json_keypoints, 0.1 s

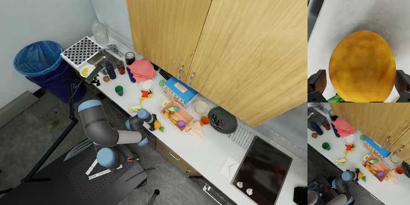R 448 -80 45, 24 -24 -94, 87 48 9, 81. Camera 123 -327 1272, 35 29 -89, 64 -77 0
{"arm": {"points": [419.3, -50.8, 157.8, 403.6, -104.5, 40.1, 491.9, -55.7, 49.7]}}

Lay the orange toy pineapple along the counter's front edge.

{"arm": {"points": [418.2, -49.3, 160.3, 400.2, -104.3, 42.8, 491.7, -53.7, 52.0]}}
